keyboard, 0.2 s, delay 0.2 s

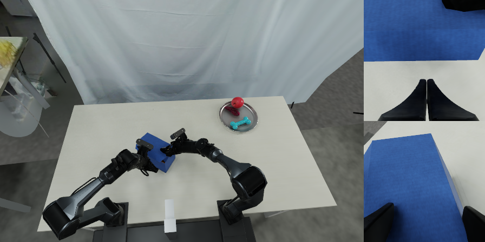R -46 883 433, -74 61 29, 62 42 67, 72. L -143 869 342, 17 93 32, 87 1 -49, 0. Camera 1054, 2 83 56, 100 -3 0

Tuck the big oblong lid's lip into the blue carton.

L> d4 f3 w7
